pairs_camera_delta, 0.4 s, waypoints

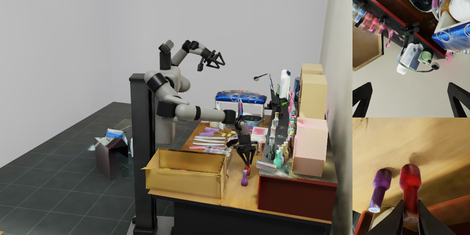R 335 208 1768, 18 98 9, 79 -20 57, 16. L 260 -307 2243, 79 59 15, -24 8 97, 89. Base. Camera 890, 0 -94 -34

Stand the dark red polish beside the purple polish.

R: position x=+0 y=+12 z=+7 rotation rx=-0.1 ry=+0.1 rz=+0.0 grip=-6 | L: grip=-1 | base forward=+0 left=+0 turn_left=+0.0
